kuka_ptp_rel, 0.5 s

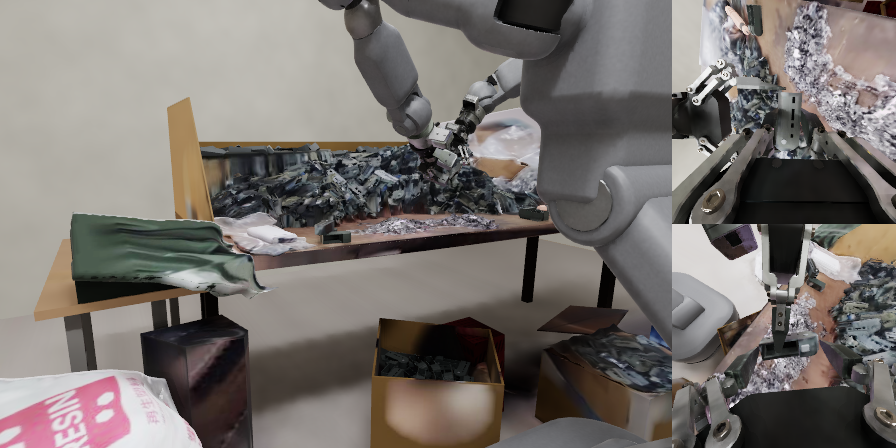R joints -126 -60 70 80 54 26 -45, 517 -29 165, -8 62 -78, 79 52 33, 88. L joints 128 56 -68 -113 6 7 -6, 502 -26 155, 45 -69 -57, -9 60 -79, 29. Camera -499 775 262, 89 -41 -20, -42 -91 0

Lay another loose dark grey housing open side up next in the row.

R: PTP_REL {A1 -0.65, A2 -0.45, A3 0.11, A4 -0.09, A5 -0.35, A6 -0.09, A7 0.80}
R: GRIP(46.8)
L: PTP_REL {A1 -0.01, A2 -0.02, A3 -0.02, A4 0.00, A5 -0.06, A6 -0.03, A7 0.03}
L: GRIP(0.0)
